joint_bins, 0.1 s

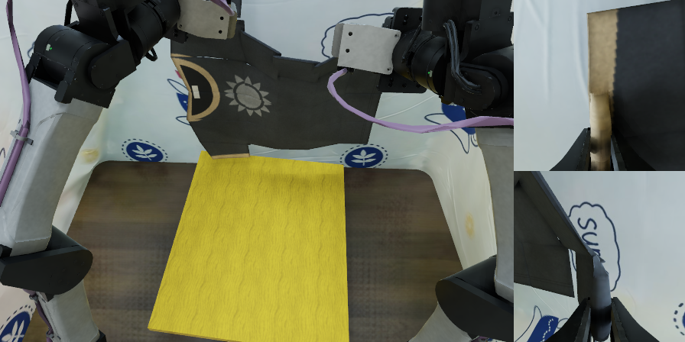R joints 24 99 146 -73 17 -78, 380 -191 521, 91 9 -41, 41 -3 91, 12. L joints -30 108 146 -41 -15 100, 449 102 580, 96 -26 -5, 0 19 -98, 11. Camera -82 -17 807, 60 2 -80, 4 -100 0

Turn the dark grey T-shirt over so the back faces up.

128 128 127 128 128 128 0 128 128 128 128 128 128 0
